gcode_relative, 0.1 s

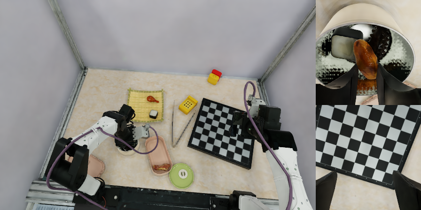R 286 -308 204, 64 1 -77, 1 -100 -1, 86. L 236 220 49, 0 -20 -98, -97 -23 5, 27. Camera -81 45 943, 53 2 -85, 8 -100 2

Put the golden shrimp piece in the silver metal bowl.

T2 G91 G1 X0.4 Y0.0 Z0.0 A0.0 B0.0 C0.0 S0.0
